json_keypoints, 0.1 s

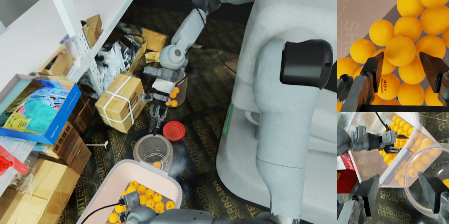R 317 225 324, -1 79 -62, 57 -50 -65, 53. L 343 490 55, 39 -14 -91, -72 -66 -21, 47. Camera 129 578 1023, 19 -54 -82, -94 -33 0
{"right": {"points": [317.5, 130.5, 398.3, 295.7, 243.4, 348.1, 337.5, 206.9, 300.8]}, "left": {"points": [295.8, 506.4, 163.9, 318.2, 467.6, 47.7, 367.0, 511.8, 61.8]}}

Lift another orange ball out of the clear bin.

{"right": {"points": [317.5, 130.5, 398.4, 295.6, 243.5, 348.3, 337.7, 206.7, 300.7]}, "left": {"points": [300.5, 506.1, 155.0, 323.4, 467.3, 38.9, 371.7, 511.1, 53.0]}}
